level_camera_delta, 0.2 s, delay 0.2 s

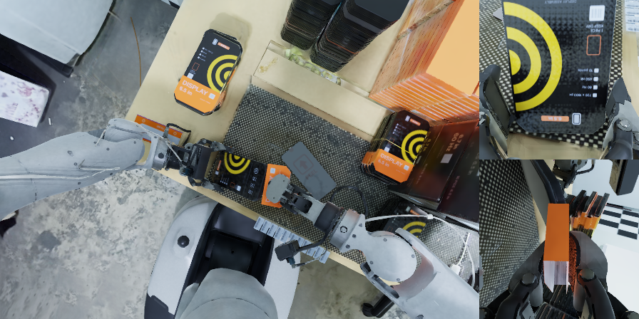R 70 577 -70, -79 41 45, -37 -91 17, 14. L -32 669 -42, 92 31 -24, -26 4 -96, 92. Camera 708, 0 100 -3, 100 0 0

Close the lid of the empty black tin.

R498495500501500499496 L500500500500500500483
